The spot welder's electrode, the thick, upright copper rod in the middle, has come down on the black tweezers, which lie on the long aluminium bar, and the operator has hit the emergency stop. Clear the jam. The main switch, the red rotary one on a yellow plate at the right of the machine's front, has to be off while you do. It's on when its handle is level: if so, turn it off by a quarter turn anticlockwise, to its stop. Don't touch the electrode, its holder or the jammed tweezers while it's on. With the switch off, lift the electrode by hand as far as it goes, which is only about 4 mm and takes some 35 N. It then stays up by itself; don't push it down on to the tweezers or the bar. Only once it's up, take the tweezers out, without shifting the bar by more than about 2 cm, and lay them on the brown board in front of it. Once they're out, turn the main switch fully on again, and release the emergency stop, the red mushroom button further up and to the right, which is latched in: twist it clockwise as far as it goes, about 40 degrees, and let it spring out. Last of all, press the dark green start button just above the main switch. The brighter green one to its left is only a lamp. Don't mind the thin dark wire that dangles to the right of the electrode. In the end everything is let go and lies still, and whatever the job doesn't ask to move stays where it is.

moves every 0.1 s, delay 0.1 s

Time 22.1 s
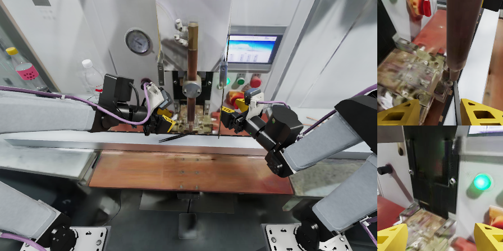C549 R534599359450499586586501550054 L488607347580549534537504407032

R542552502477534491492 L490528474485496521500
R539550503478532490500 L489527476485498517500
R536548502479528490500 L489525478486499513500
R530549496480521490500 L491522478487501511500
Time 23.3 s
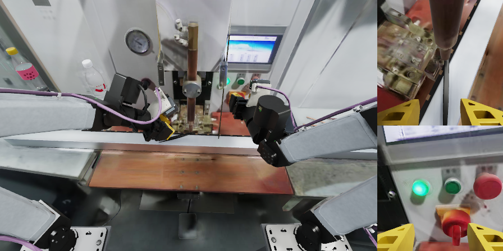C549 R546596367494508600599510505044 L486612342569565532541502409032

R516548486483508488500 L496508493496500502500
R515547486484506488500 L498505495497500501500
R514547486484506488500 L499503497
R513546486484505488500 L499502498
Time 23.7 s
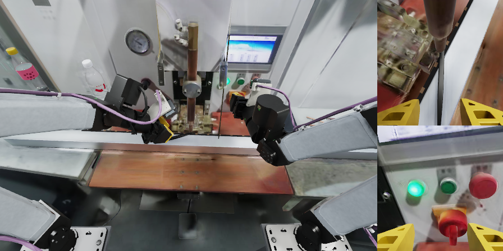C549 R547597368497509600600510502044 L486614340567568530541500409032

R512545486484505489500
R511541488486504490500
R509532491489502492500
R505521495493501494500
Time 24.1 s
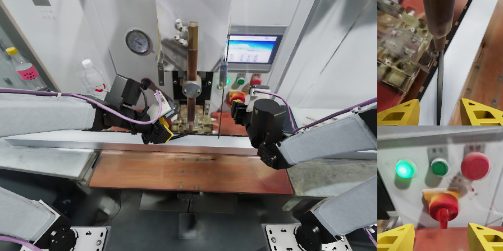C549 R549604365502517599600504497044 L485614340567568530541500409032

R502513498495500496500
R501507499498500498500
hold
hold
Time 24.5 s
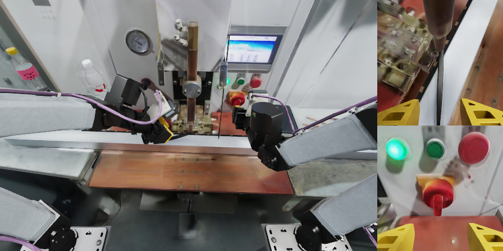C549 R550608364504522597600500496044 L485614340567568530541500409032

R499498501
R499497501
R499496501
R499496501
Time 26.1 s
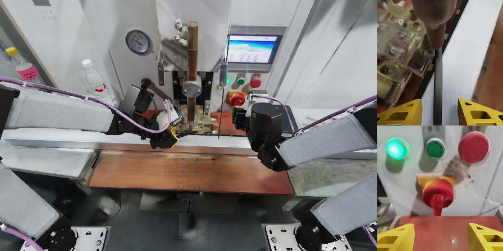C549 R550608364504522598600500497044 L490624342567569526538499407028

L505512502
L505512501
L504510500500501500472
L504511499500501500472
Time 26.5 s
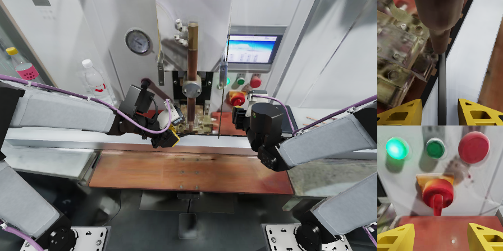C549 R550608364504522598600500497044 L491624343568568527538500407019

L503511499499501500491
L503511499499501501494
L502511498498501501494
L500510497498501502494
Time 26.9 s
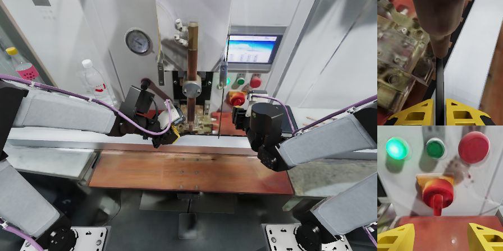C549 R550608364504522598600500497044 L492624344570566528537501407006

L495507495497500503494
L490503494496500503494
L483499489496500503494
L477495486496500504494
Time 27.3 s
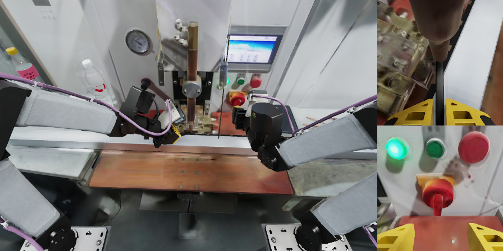C549 R550608364504522598600500497044 L493624344570565528536501407006

L477494484496500503494
L477491484497500503494
L482488486
L484487487
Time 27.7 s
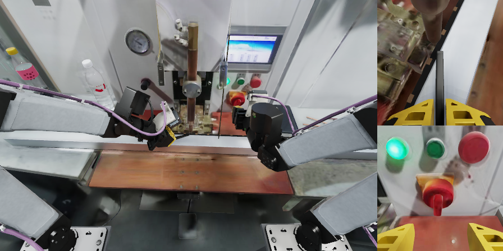C549 R550608364503522598600500497044 L488624340569568526536499407006

L487486490
L488485492
L489483493
L490482493
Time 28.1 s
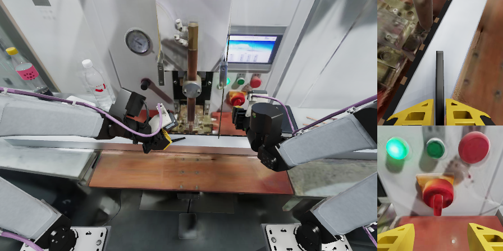C549 R550608364503522598600500497044 L485624337567570525536498407006

L491482494
L493483496
L494485498
L496486499
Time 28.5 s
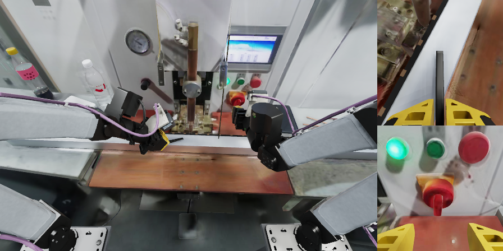C549 R550608364503522598600500497044 L483622336567570525536498407006

L496486499502500498494
L496486499502500498494
L496486500502500498494
L497488500502500498494
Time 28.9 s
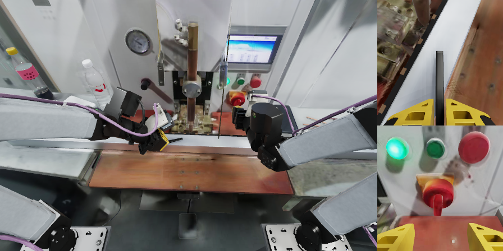C549 R550608364503522598600500497044 L483621336567570525536498407006

L499493500
L500497499
hold
hold
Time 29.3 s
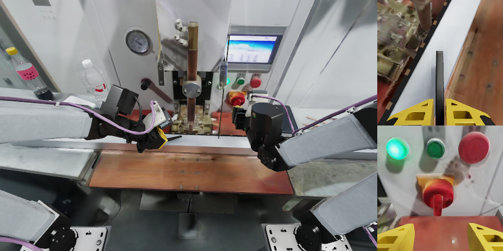C549 R550608364503522598600500497044 L482619335568569525536499407006

hold
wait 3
L497502489501498500494
L493504476501495500494
L490512469501493500494
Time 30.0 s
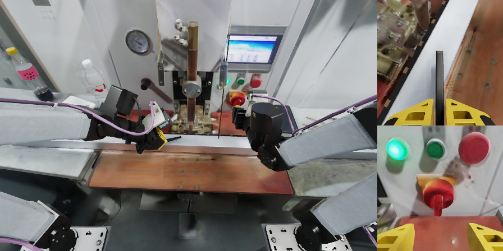C549 R550608364503522598600500497044 L481620333568569525536498407006

L492516474502490500494
L495524486503488500494
L496529495504487500494
L498531504505486499494
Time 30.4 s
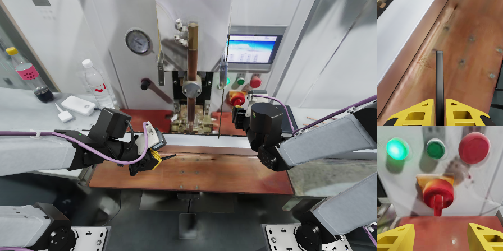C549 R550608364503522598600500497044 L478627320566570525540496408006

L500531511506486498494
L503524516507488498494
L504515518508491498494
L506503520509493497494
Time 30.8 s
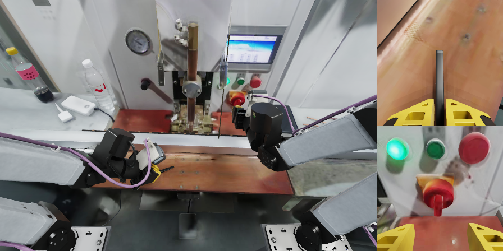C549 R550608364503522598600500497044 L476639317563572529547495412006

L503504515506494498494
R500511510499500500500 L501504511504495499524
R500522520 L500504508503495500524
R501521519 L499504507503495501518
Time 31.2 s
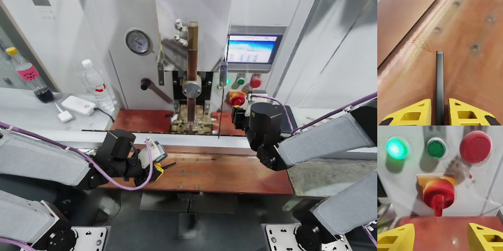C549 R550610365503523597600499497044 L478639320565569533548497412020

R503518524500500501500 L499503507503495501500
R504510530502500502500 L499503506502496501500
R503506527503500502500 L499503506502496501500
R504507527 L496488505502497501506
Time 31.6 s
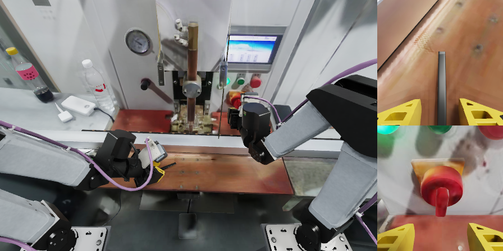C549 R549618373504526596600499496044 L478639320564568535549498413030

R505506529501499501500 L494472503502497501506
R505505529 L494468501
R505504518 L488463501499499501525
R504505505 L482467499496499503525
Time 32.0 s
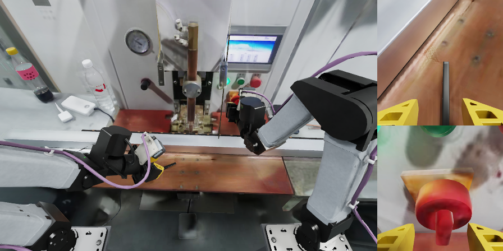C549 R549619382504524597600501496044 L477631321565565540551502414041

R504505500 L481473497495500503512
R505505500 L480473491495503503500
R505505500 L480476488494505502500
R506505500 L480475488495505502500
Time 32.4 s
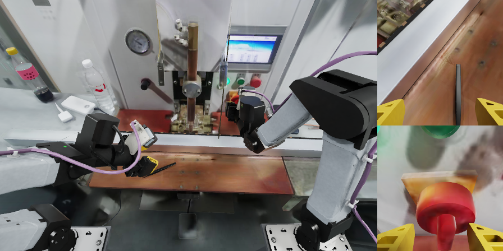C549 R549620383503524597600501497044 L471622323562566543555502417060

R505504500 L488480488496506501500
R504503500 L491484487496507500533
R502502499 L491486487496506500533
R501502499 L490482490497505499517
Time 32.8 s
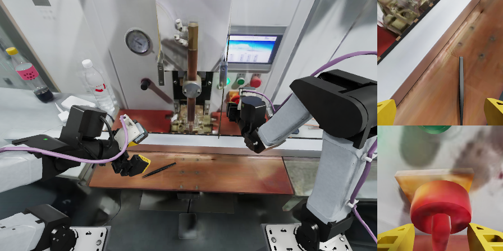C549 R550620383503525597600500497044 L465618322560568541555501417084

R501502499 L493480491499505499500
L495481492499506498500
L496483491499506498500
L496484492499505498500
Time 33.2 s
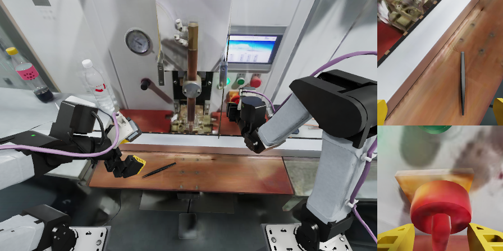C549 R550620383503525597600500497044 L462615322560569541555501417092

L497482492499505498500
R501502499 L498482493499505498500
L500484493500505498500
L501486493500505497500
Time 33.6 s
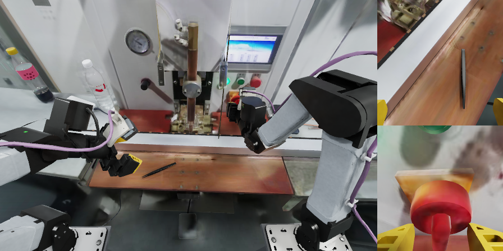C549 R550620383503525597600500497044 L460613322560569540555501416092

L502488493500505497500
L502488494500504497500
L503488494500504497500
L503488494499504498500
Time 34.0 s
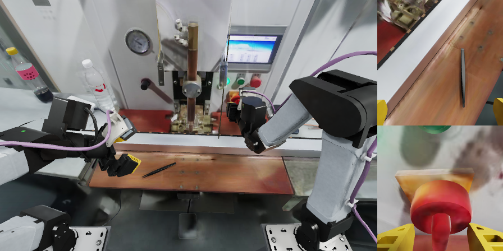C549 R550620383503525597600500497044 L459613321560569539554501416092

L503490495500503498500
L502493497
L501499497
hold
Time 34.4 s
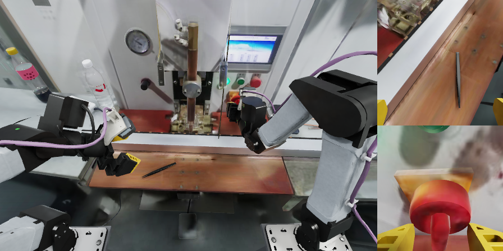C549 R550620383503525597600500497044 L460610320563568538552500414092

hold
hold
hold
R500501499499500500464
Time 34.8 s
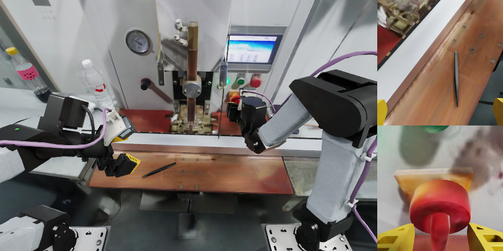C549 R550621383503525597600500497044 L460610320563568537551499414092

R499501499499500500464
R499500499499500500483
R501500499499501499493
R501500500499501499493
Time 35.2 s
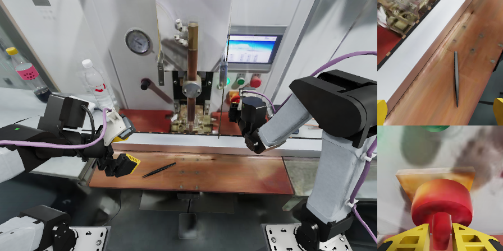C549 R550621383502525597600501498016 L460610320563568537551499414092

R501500500499501499493
R500500500500503511490
R501500500500506522490
R500500500501510538490
R501500499501513550490
R501500500501516562490
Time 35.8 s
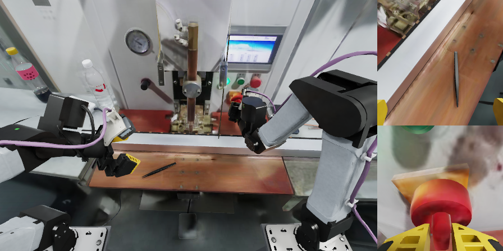C549 R550621383501525597598518494015 L460610320563568537551499414092

R502500500502519569490
R502501499502519572490
R503501500501520572490
R504502500501519567490
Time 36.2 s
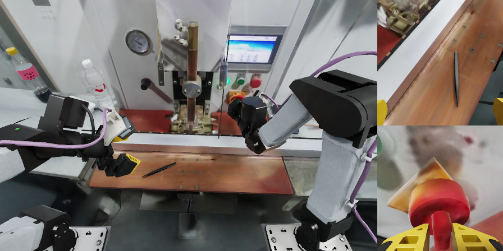C549 R549620383500524597571569483016 L460610320563568537551499414092

R505502500500518562490
R506503500499517554490
R506504500499515547490
R506505500498513539490
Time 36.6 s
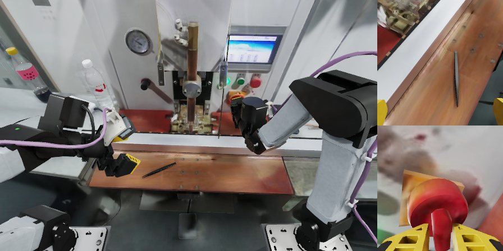C549 R548620383499523597523595478016 L460610320563568537551499414092

R506505501498512533490
R507506500497510527490
R507507500497509523490
R507507500497508517490
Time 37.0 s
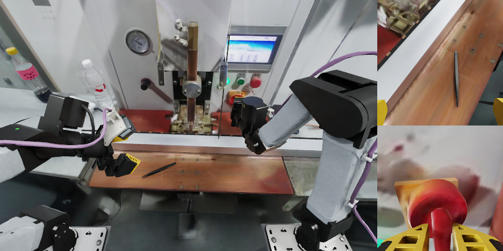C549 R548619383499523597495597477016 L460610320563568537551499414092

R507507500497507514490
R507507500497506507530
R507507500497504500530
R505502494497502493525
